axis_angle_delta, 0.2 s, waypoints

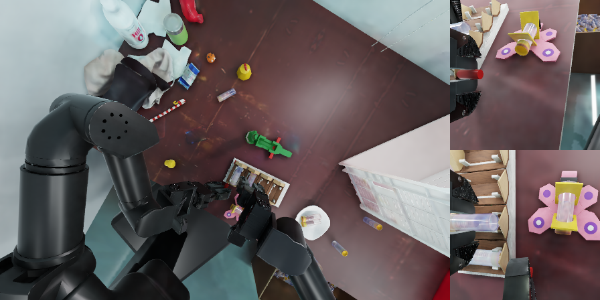R 374 41 61, 14 6 -99, -42 91 0, 22. L 281 80 34, 45 -43 -78, -34 73 -60, 13. Camera 406 224 778, -4 -4 -100, 77 -63 0

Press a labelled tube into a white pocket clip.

right position: 0.0 0.0 -0.4; rotation: 0.47 -0.88 -0.02 2.8; gripper: 1.1
left position: 0.0 0.1 -0.1; rotation: 0.68 0.74 0.04 0.3; gripper: 0.0
